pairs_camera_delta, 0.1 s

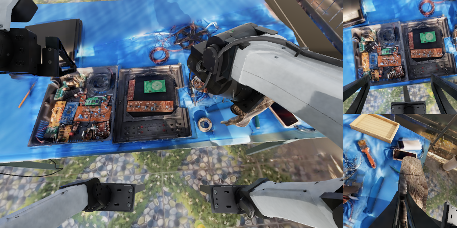R 230 -54 405, 73 6 68, 46 69 -56, 10. L -264 -103 302, 2 -6 100, 100 4 -2, 98. Camera 541, -1 -42 -91

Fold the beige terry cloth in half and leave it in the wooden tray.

R: position x=+2 y=-11 z=-13 rotation rx=+2.9 ry=+0.6 rz=-1.4 grip=-10 | L: position x=+0 y=+0 z=+0
